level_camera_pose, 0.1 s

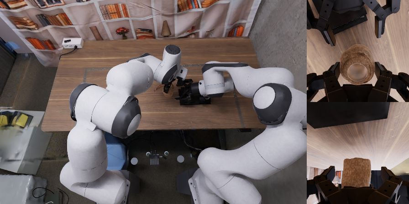R 129 992 539, -84 53 15, -18 -1 -98, 85. L 77 957 554, 0 100 -1, -34 -1 -94, 61. Camera 1090, -1 90 43, 100 2 0
R532748385416553515482499402085 L519739388500600499466499406061

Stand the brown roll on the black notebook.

R522749387417553516481500402085 L519739388500600499466499406021
